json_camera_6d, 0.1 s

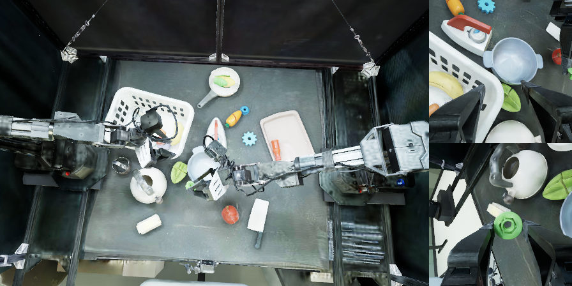R -66 129 800, -86 21 46, 36 -37 85, 31. L -133 16 827, 73 15 66, 31 79 -53, 44. Camera 962, 0 -26 -97
{"right": {"position": [-0.066, 0.129, 0.800], "rotation": [-0.350, -0.903, -0.248, 0.360, -0.374, 0.854], "gripper": 0.031}, "left": {"position": [-0.133, 0.016, 0.827], "rotation": [0.603, -0.594, -0.533, 0.312, 0.790, -0.527], "gripper": 0.044}}

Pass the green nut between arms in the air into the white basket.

{"right": {"position": [-0.059, 0.117, 0.802], "rotation": [-0.275, -0.936, -0.221, 0.335, -0.309, 0.890], "gripper": 0.020}, "left": {"position": [-0.126, 0.021, 0.820], "rotation": [0.530, -0.562, -0.635, 0.225, 0.815, -0.534], "gripper": 0.054}}
